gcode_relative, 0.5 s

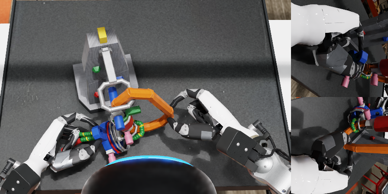R 310 -58 114, 12 93 -34, 99 -11 5, 17, tips 5 85 181, -5 119 178, -14 82 116, -32 84 115, -51 89 116. L 276 85 94, 23 -97 -4, -97 -23 1, 25, tips -3 -78 183, -12 -121 179, -21 -81 116, -38 -83 114, -56 -87 113. Camera 2 17 861, 42 -3 -91, -1 -100 3

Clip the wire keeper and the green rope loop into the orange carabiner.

T1 G91 G1 X0.0 Y0.0 Z0.0 A0.0 B0.0 C0.0 S0.0
T2 G91 G1 X0.5 Y-1.3 Z-2.8 A0.0 B0.0 C0.0 S0.0
